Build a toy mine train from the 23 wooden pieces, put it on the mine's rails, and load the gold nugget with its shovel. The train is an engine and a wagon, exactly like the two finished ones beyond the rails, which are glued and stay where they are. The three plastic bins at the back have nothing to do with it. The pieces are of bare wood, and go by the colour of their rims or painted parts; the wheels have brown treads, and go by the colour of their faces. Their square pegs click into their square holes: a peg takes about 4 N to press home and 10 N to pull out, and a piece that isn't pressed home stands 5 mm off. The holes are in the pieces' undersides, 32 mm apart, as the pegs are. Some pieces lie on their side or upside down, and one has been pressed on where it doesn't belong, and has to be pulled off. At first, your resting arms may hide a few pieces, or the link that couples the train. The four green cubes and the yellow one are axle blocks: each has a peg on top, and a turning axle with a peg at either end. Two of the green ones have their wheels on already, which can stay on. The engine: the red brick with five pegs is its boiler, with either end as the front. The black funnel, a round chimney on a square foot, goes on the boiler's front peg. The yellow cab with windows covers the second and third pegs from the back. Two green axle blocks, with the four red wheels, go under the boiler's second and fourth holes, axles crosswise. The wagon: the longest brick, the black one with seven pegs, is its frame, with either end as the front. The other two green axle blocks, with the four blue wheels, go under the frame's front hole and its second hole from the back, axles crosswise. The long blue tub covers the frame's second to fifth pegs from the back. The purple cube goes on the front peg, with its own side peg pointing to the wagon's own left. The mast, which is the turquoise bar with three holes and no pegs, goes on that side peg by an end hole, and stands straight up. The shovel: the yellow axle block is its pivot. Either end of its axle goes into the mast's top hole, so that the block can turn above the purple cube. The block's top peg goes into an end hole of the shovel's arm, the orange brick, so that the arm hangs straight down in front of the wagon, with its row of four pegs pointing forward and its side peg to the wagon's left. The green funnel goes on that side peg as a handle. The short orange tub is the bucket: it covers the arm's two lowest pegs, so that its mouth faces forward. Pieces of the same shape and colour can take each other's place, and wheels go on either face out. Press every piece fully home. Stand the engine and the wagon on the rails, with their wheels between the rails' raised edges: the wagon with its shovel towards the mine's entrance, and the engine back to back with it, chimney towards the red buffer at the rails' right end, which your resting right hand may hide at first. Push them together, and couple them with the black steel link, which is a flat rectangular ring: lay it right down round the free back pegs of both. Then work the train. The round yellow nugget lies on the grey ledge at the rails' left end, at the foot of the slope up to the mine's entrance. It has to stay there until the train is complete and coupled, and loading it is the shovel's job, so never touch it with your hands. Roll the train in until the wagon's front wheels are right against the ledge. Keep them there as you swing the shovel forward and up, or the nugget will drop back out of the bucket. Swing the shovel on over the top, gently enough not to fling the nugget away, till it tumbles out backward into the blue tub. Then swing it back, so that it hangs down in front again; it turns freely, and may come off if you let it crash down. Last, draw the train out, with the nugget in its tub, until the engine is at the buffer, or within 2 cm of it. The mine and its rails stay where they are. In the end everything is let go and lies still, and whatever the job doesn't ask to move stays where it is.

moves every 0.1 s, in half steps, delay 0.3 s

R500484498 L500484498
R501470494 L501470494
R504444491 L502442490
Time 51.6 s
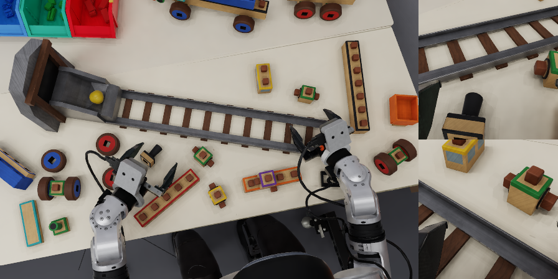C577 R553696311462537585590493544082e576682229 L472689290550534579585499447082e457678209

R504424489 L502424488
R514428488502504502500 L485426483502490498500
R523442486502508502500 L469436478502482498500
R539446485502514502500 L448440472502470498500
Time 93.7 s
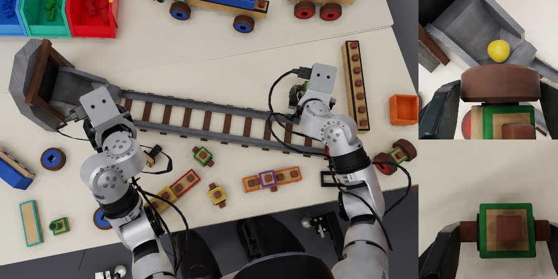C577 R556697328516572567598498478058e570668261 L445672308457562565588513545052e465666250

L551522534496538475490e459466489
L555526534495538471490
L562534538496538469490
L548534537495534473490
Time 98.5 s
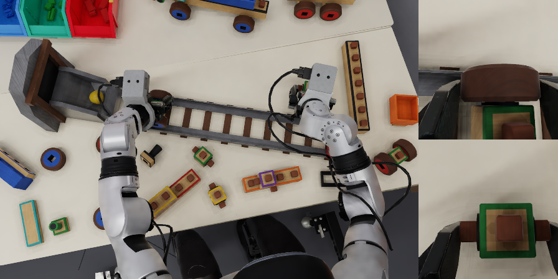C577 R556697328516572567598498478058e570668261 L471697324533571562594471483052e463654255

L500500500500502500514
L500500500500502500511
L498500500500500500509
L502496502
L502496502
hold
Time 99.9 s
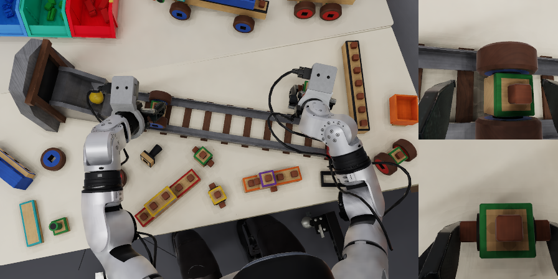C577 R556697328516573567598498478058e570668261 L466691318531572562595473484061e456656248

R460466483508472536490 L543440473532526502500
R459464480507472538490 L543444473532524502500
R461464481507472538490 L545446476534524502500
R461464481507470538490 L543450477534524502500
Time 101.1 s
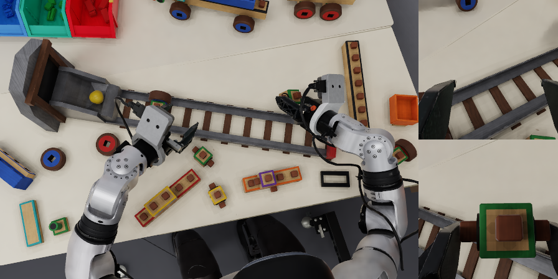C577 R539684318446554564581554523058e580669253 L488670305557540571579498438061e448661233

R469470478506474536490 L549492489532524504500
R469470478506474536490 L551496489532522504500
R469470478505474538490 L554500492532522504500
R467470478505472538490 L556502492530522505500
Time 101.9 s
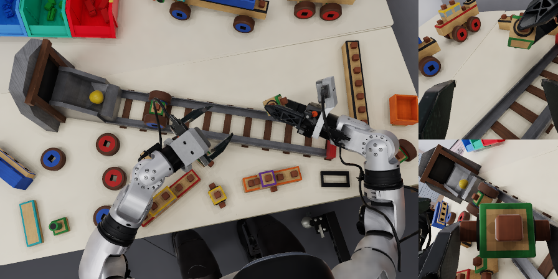C577 R528673311412520544541578547058e579670253 L506666301576518562557527422061e451667233

R486486489501488516490 L525506498514508502500
R491490494502492513490 L514504499508506501500
R491492494500492510490 L512504502506504501500
R491492494501494508490 L512502502506504501500
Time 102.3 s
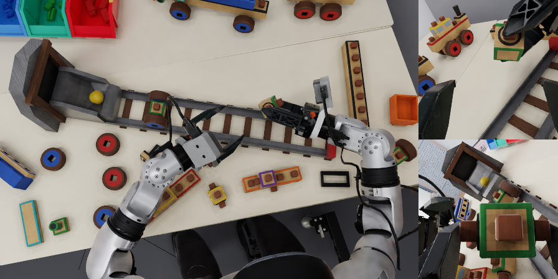C577 R525671309408510537529581551058e578670254 L512667301580514558551535422061e454669235

R491492494501492508490 L514502501506504499500
R491490494500492510490 L514504501506504499500
R491492494500494510490 L516502501506504499500
R495494495501496508490 L510502502506504501500
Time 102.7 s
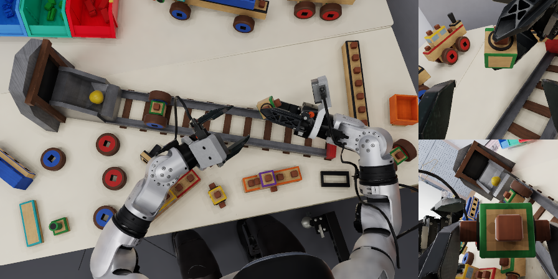C577 R524670308406505533523582553058e578670254 L515667301582512556548539421061e455670236

R496496497501496506490 L504502501
hold
hold
hold
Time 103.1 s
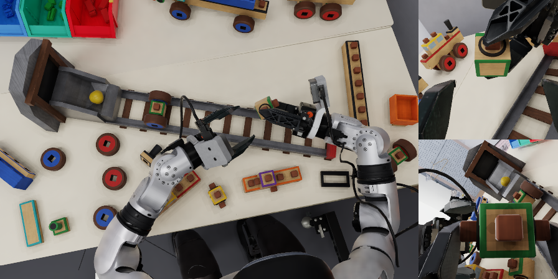C577 R523668307405500530517582554058e577670255 L517667300583511554545542421061e456670237

R498496498
R498496498
R500496500
hold
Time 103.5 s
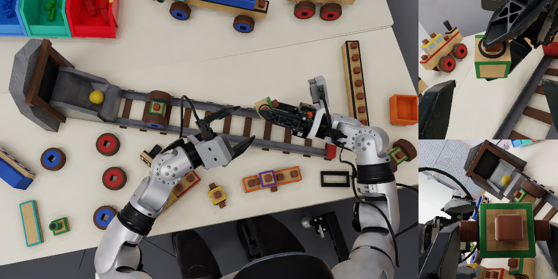C577 R523669307405500530516583554058e577670255 L518667300584511554545543421061e456670237

hold
hold
hold
L506500503500500500483
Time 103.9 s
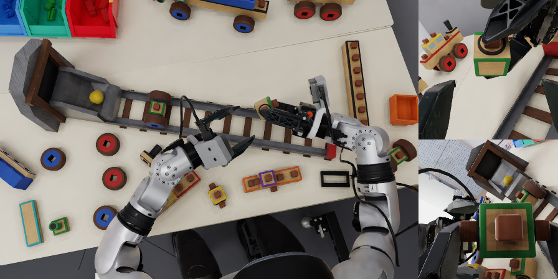C577 R523668307404499529516583554058e577670255 L517667301584511554545542422061e456671237

L509500508500500500483
L512500510500500500489
L514502513
L514504511
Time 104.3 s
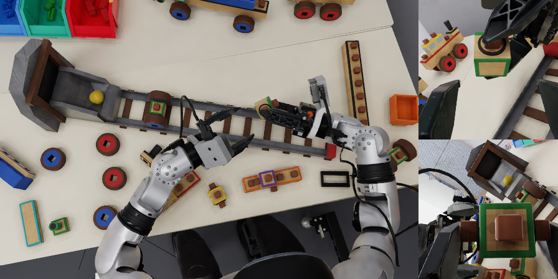C577 R523668307404499530516583554058e577670255 L518667301584510554546542422051e457671237

L514504511
L514504511
L514504511
L514504511
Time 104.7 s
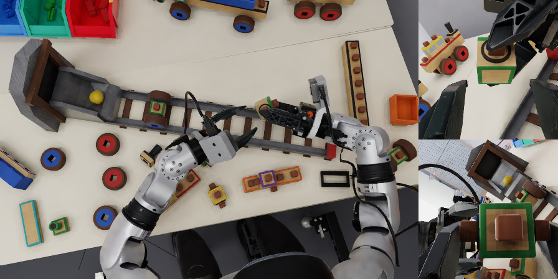C577 R523668307404499530516583554058e577670255 L520667303584510554546542422045e459671239

L512502510
L515502509
L515504509
L517504509
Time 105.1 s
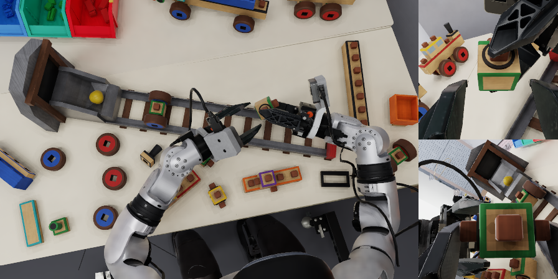C577 R523668307404499530516583554058e577670255 L522667304584510554546542422045e461671241

L516504511
L517504509
L515504509
L515502509
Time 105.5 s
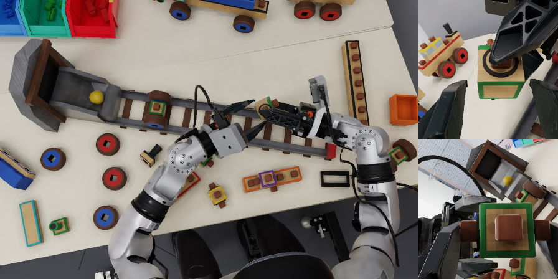C577 R523668307404499530516583554058e577670255 L524668306583510554546542422045e462671243

L517500509
L519500509
L517500507
L511500504
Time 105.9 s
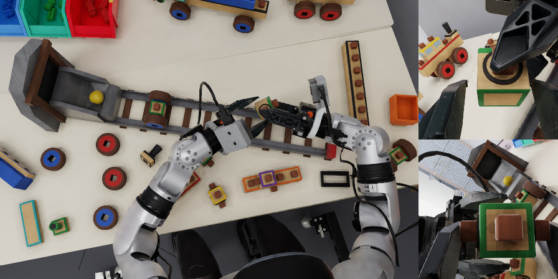C577 R523668307404499530516583554058e577670255 L526668308583510554546542422045e464671245

L506500501
L506498499
L506498499
L506498499
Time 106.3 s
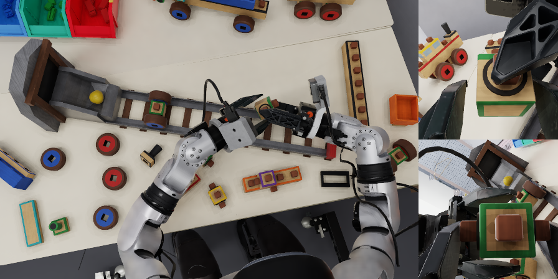C577 R523668307404499530516583554058e577670255 L528669309583511554546541422045e466671246

L504498499
hold
hold
hold
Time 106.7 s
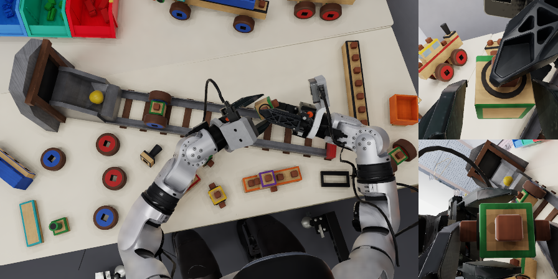C577 R523668307404499530516583554058e577670255 L528669309583511554546542422045e466671246

L500498500500500500460
L500498500500500500460
L500500500500500500470
L500500500500498500470
L500500500500498500470
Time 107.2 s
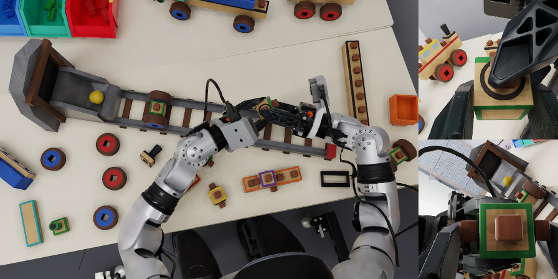C577 R523668307404499530516583554058e577670255 L529669309583511554545542422031e466670246

hold
hold
hold
hold
R498502498500500498514
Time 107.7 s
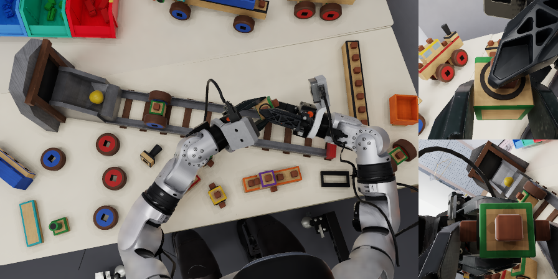C577 R523668307404498530515583554058e577670255 L529668309583511555546542422031e466670246

R498502498500500498513
R498500500500500500512
hold
hold
hold
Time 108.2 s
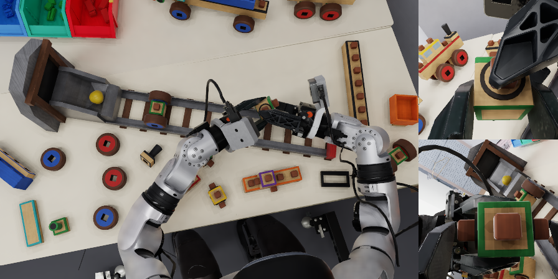C577 R523668307404500530517582554069e577670255 L529668309583511555546542422031e466670246

hold
R517500495
R532500492
R558498484
R571494480
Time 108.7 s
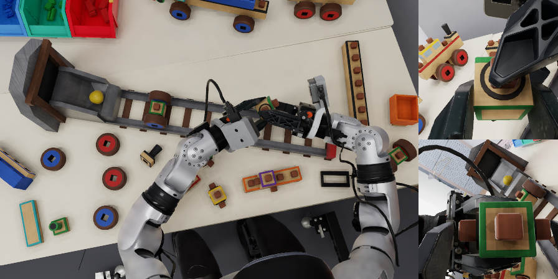C577 R523668307404499529516583554070e578670254 L529668309583511555546542422031e466670246

R538498472511494498500 L474500485496494501490
R494500468519490495500 L448498470490490500490
R464502465525486494500 L430494459486484498490
R454504463525484494500 L433484457487484494490
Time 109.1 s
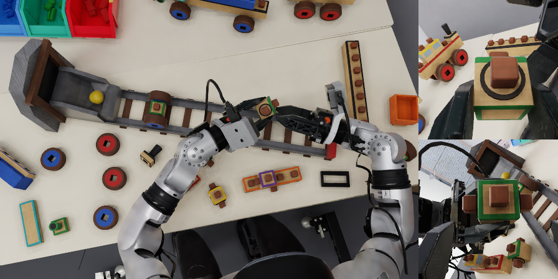C577 R532669304404499529516583554070e582669251 L528669309583511555546542422031e465671245

R454508463526484492500 L433484457487484496490
R452510465526484492500 L430486459487484496490
R450510464528484493500 L428488459487482496490
R445510466526482492500 L428488459487482496490
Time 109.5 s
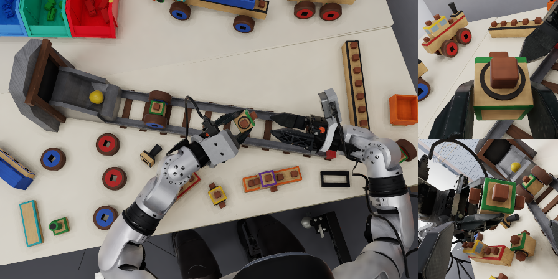C577 R527669298402497521512575565070e582670249 L517670302577517561553536423031e457671237

R443510465526482492500 L428488459489482496490
R441512467526484491500 L428490459489482496490
R441510467528484493500 L428492459489482496490
R439510469528484493500 L426494460489482496490e483478428
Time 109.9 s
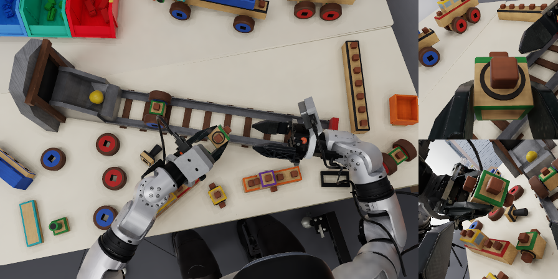C577 R518670292401498511507564576070e580673249 L504670294571522567561528426031e449668226

R437510468528484493500 L426494462491484496490e491478427
R437510468528484493500 L426494462491484496490
R437512468528484491500 L425496464492482499490
R434512470526484491500 L426498462492482499490
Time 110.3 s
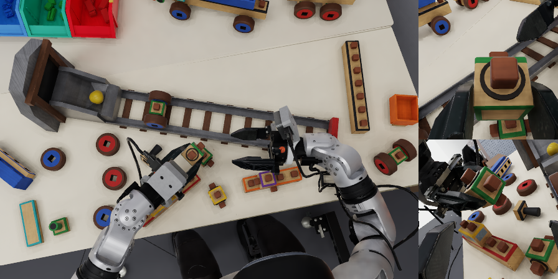C577 R508671287400500501501552586070e576675250 L491671286564528572569520431031e445664212

R435512468526484492500 L425502464492484501490
R435514468526484492500 L423506464490484500490
R434514470528484493500 L421512465490482500490
R434514472528484493500 L421518463490482500490
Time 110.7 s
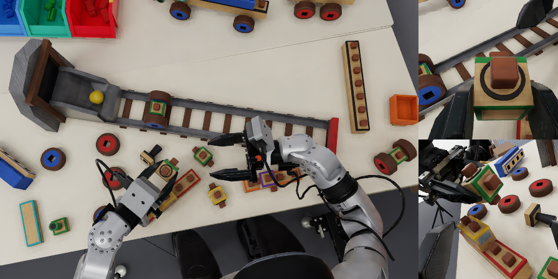C577 R496672281400504491494538592070e570676253 L479673279556533576577513437031e445660200

R434516472526484492500 L423522464490482500490
R434516470526486492500 L424528462487482502490
R434516470526486492500 L424532460486482501490
R438514471528486493500 L426536460486484501490
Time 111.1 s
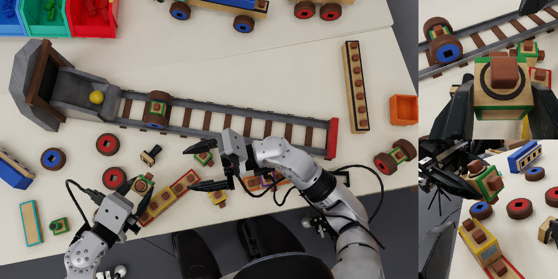C577 R485673276402509482485524596070e563675257 L466676272549538578583508444031e448657191

R443514476526486492500 L431538463488484500490
R451512479521488494500 L439536469490486500490
R460512483517490495500 L450530473490488500490
R474508487513494496500 L463522479491492503490
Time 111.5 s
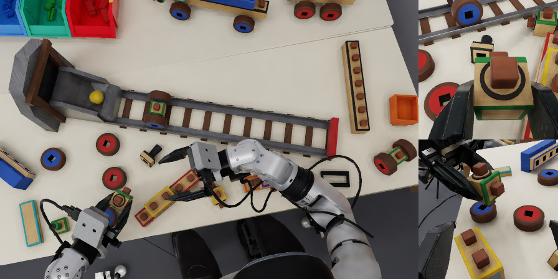C577 R474675271404516475476511597070e555674260 L455682265542543580587503452031e450657186

R477506490513494496500 L471520481492492501490
R479502490511496498500 L473520481494494501490
R479502490511496498500e478500498 L475520481494494501490
R483502493508496499500 L479518484494494501490
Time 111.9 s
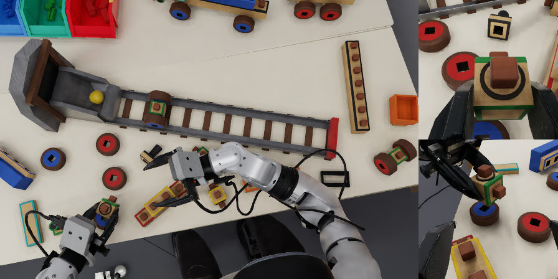C577 R468677268407521471471503596070e550672261 L448686262538546580590502456031e451657185

R485500495508496499500 L480516484494494501490
R488500500508498499500 L480516484494494499490
R485496495508496499500 L480516484494496499490
R485498493508496499500 L484516485494496499490
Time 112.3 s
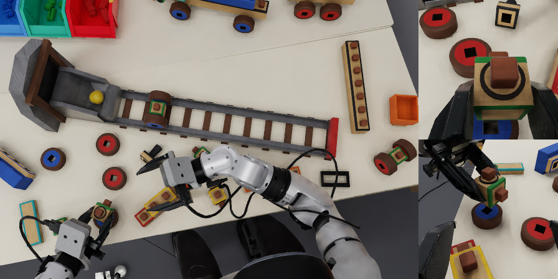C577 R465678266408523469468500595070e547672261 L445688260536548580591501458031e452658185

R491500494 L488510490494496501490
R495500495 L491506492
R496498497 L493506493
R496498497 L495504493
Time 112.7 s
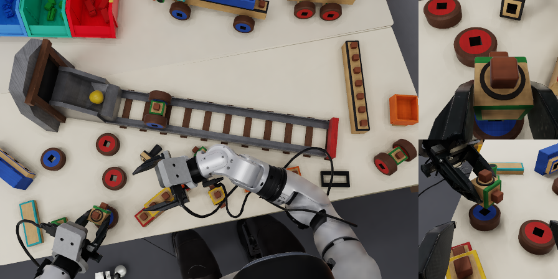C577 R463678266408524469467498594070e545671261 L443690259535549580592500460031e452658185

R496498497 L495504493
R496498497 L495502495
R496498497 L494500497
R498498498 L496500499
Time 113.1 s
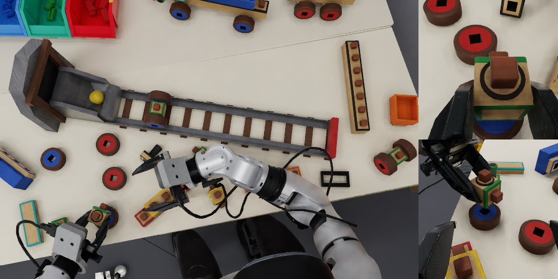C577 R463678266408525468467497594070e545671261 L443691258535549580592500460031e452658185

hold
hold
hold
L500504500
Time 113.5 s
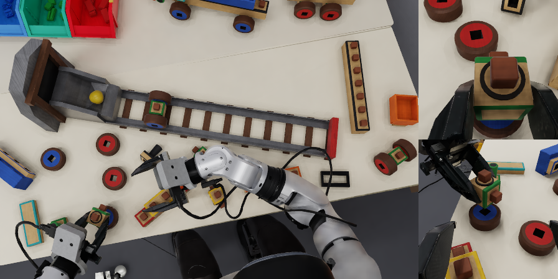C577 R463678266408525468466496594070e544671261 L443691258534550579592500460031e452657185

L502510500
L502516500
L504520499
L502516498
L502512498
L502510500
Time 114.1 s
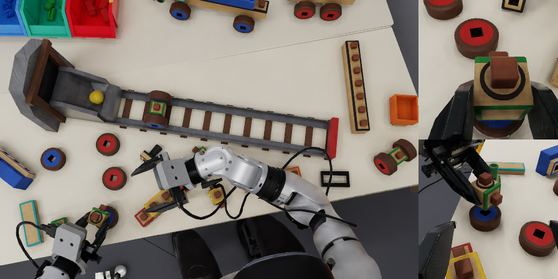C577 R463678266408525468466496594070e544671261 L443692258534550579592499461031e452658185

L504510499
L504508499
L504506499
L502506500
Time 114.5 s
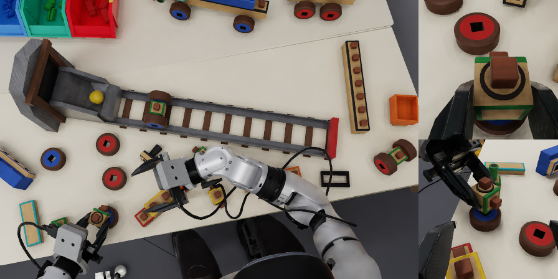C577 R463678266408525468466496594070e544671261 L442694258534551579592499461031e452659185

L502506498
L502504498
L504504499
L504504499
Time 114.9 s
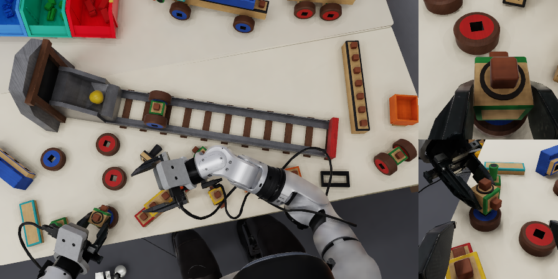C577 R463678266408525468466496594070e544671261 L442694258534550580592500461031e452659185

L504504499
hold
hold
hold
hold
